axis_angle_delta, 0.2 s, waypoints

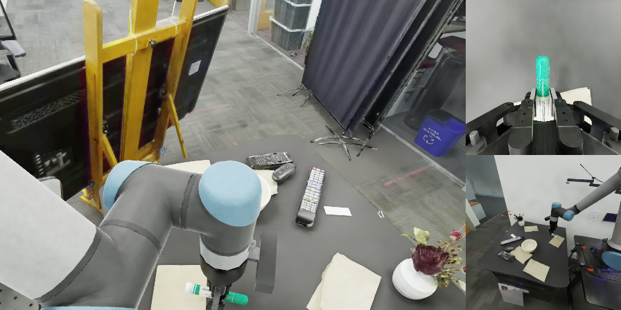R 460 -195 69, 0 0 -100, -60 -80 0, 16. Camera 336 -394 613, 39 65 -66, 89 -45 8

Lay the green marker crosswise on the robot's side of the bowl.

position: -0.3 0.6 0.0; rotation: 0.01 0.01 -1.00 0.9; gripper: 0.0
